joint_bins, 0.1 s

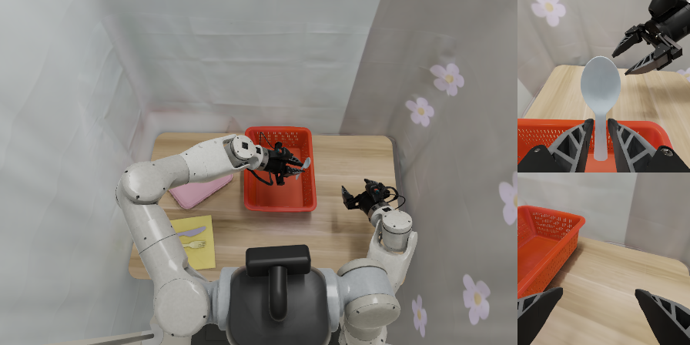R joints -114 -83 125 -135 -10 49 55, 357 -307 156, 80 20 -56, 25 -97 1, 82. L joints -13 -65 36 -90 -84 -1 -29, 418 -121 197, -3 -84 -55, -100 4 0, 17. Camera -32 34 1228, 39 -1 -92, -6 -100 -1

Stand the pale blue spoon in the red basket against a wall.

128 128 128 128 128 128 128 255 133 125 129 131 129 125 129 0
